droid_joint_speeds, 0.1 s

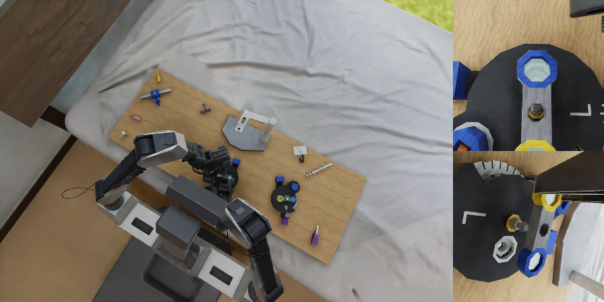R joints 65 126 -39 -38 -55 -68, 252 -49 119, 73 0 -68, 63 36 68, 38. L joints -45 124 -69 10 3 36, 274 34 94, 5 -25 -97, -98 -21 1, 25. Camera 148 -81 1229, 20 11 -97, 49 -87 0

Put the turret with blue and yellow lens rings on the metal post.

[0.00, 0.00, 0.00, 0.00, 0.00, 0.00, 0.61, 0.03, 0.05, 0.01, -0.07, -0.01, 0.03, 1.00]
